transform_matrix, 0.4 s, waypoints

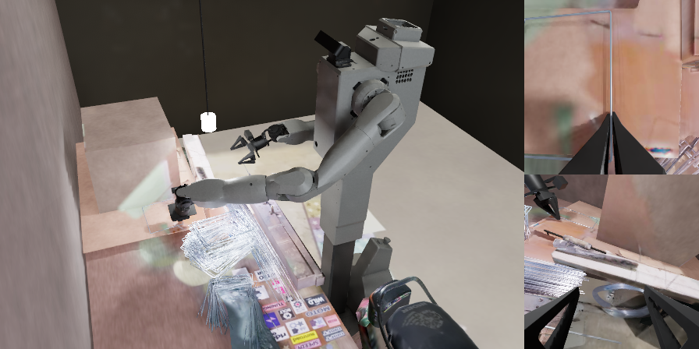R 443 -249 140, 93 0 -37, 11 -96 27, 89. L 764 6 54, 3 -48 -87, -100 -2 -2, 4. Camera 976 1558 1318, -28 -78 -56, -94 34 0
right matrix: 0.351 0.106 0.930 0.443 0.286 -0.958 0.001 -0.249 0.891 0.266 -0.367 0.140; gripper: 0.089
left matrix: 0.011 -1.000 0.025 0.764 -0.875 -0.022 -0.484 0.006 0.485 -0.017 -0.875 0.054; gripper: 0.004

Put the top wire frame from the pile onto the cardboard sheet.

left matrix: 0.010 -1.000 0.024 0.765 -0.874 -0.021 -0.485 0.006 0.485 -0.016 -0.874 0.054; gripper: 0.030
